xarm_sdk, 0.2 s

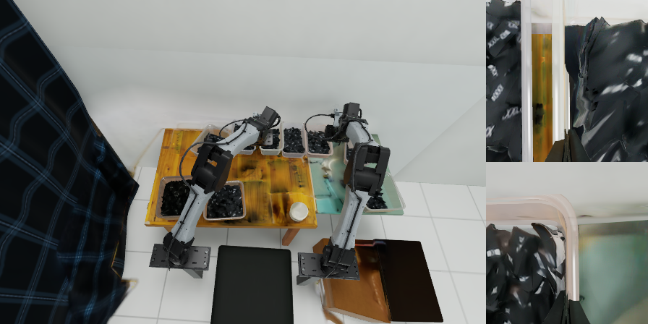R 551 -324 46, 46 9 -88, -1 -99 -11, 2. L 502 -11 59, 46 -9 -88, 1 -99 11, 2. Camera -163 42 969, 52 2 -86, 6 -100 1
right.set_servo_cartesian([550.8, -324.2, 46.1, -173.0, -27.0, -3.7])
right.set_gripper_position(18)
left.set_servo_cartesian([501.9, -10.6, 58.8, 172.9, -27.4, 3.7])
left.set_gripper_position(17)

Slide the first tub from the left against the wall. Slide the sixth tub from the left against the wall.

right.set_servo_cartesian([557.8, -316.0, 42.3, -172.5, -26.8, -4.1])
right.set_gripper_position(0)
left.set_servo_cartesian([512.1, -8.7, 59.7, 173.4, -27.9, 2.8])
left.set_gripper_position(0)
